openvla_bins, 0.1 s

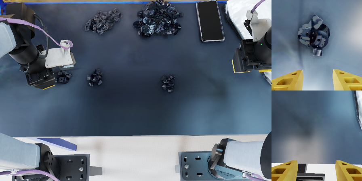R 290 -58 601, 3 33 94, 100 -4 -2, 45. L -263 -42 709, 3 33 94, 37 87 -32, 32. Camera 701, -3 -32 -95

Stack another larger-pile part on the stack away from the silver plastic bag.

128 128 128 128 128 128 123 128 130 132 128 128 128 86
